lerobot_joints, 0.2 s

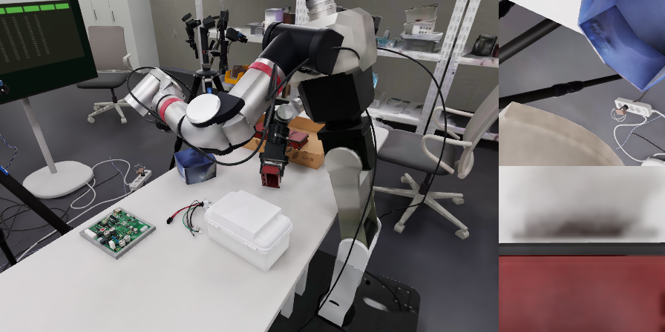R joints -33 -36 61 -92 -71 44 19, 152 13 72, -21 65 -73, -95 -30 1, 73. L joints -22 61 2 -101 -82 -65 74, 406 246 325, 35 -66 -67, 5 72 -69, 45. Camera -332 924 745, 46 -71 -53, -84 -54 0
{"right_j1.pos": -33.2, "right_j2.pos": -35.9, "right_j3.pos": 61.3, "right_j4.pos": -91.7, "right_j5.pos": -71.5, "right_j6.pos": 44.0, "right_j7.pos": 19.3, "right_grip.pos": 83, "left_j1.pos": -22.5, "left_j2.pos": 60.7, "left_j3.pos": 1.7, "left_j4.pos": -100.6, "left_j5.pos": -81.9, "left_j6.pos": -64.9, "left_j7.pos": 74.0, "left_grip.pos": 51}

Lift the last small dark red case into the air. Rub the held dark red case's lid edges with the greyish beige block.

{"right_j1.pos": -33.2, "right_j2.pos": -35.5, "right_j3.pos": 61.3, "right_j4.pos": -90.9, "right_j5.pos": -72.0, "right_j6.pos": 43.8, "right_j7.pos": 18.6, "right_grip.pos": 36, "left_j1.pos": -22.5, "left_j2.pos": 60.7, "left_j3.pos": 1.7, "left_j4.pos": -100.6, "left_j5.pos": -81.9, "left_j6.pos": -64.9, "left_j7.pos": 74.0, "left_grip.pos": 0}
